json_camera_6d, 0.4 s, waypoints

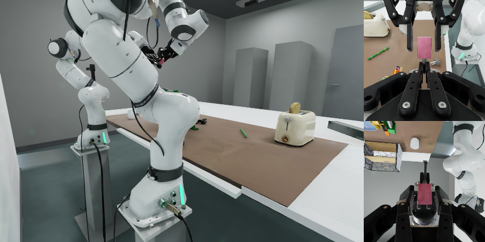R -112 -346 1045, -60 29 74, -72 20 -66, 40. L -131 -318 1073, 57 70 -43, -73 18 -66, 8. Camera 327, 0 -98 -22
{"right": {"position": [-0.112, -0.346, 1.045], "rotation": [0.339, 0.936, -0.093, -0.725, 0.196, -0.661], "gripper": 0.040}, "left": {"position": [-0.131, -0.318, 1.073], "rotation": [0.382, -0.691, -0.614, -0.729, 0.183, -0.660], "gripper": 0.008}}

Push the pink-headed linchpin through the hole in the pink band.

{"right": {"position": [-0.113, -0.346, 1.045], "rotation": [0.335, 0.938, -0.089, -0.725, 0.197, -0.660], "gripper": 0.000}, "left": {"position": [-0.130, -0.318, 1.073], "rotation": [0.381, -0.690, -0.615, -0.729, 0.184, -0.659], "gripper": 0.000}}
